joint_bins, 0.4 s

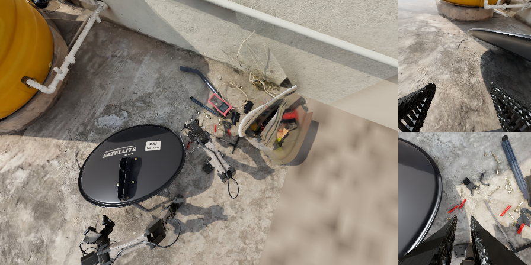R joints -13 69 73 -72 -4 3, 251 -273 213, 37 -1 -93, -26 -96 -10, 26. L joints 63 91 94 -61 50 47, 278 497 297, 83 -4 -55, -2 -100 4, 94. Camera 95 -166 1301, 12 -12 -99, -74 -68 0

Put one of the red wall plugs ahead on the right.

128 115 78 161 131 171 71 128 128 128 128 128 128 255
